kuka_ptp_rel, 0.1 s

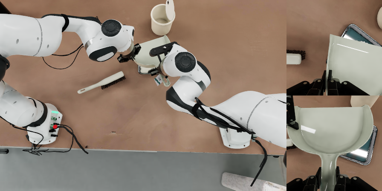R joints 6 -32 66 -150 28 147 27, 213 -98 220, 33 14 -94, 38 -93 0, 31. L joints -36 5 -26 -136 6 153 -99, 289 43 181, 13 -19 -97, 54 -81 23, 7. Camera -190 -8 1175, 27 -1 -96, 2 -100 1

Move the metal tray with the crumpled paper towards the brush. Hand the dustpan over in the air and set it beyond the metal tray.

R: PTP_REL {A1 0.20, A2 -0.13, A3 -0.13, A4 -0.10, A5 0.08, A6 -0.05, A7 0.02}
R: GRIP(0.5)
L: PTP_REL {A1 -0.06, A2 -0.60, A3 -0.03, A4 0.06, A5 -0.12, A6 -0.71, A7 -0.02}
L: GRIP(39.5)
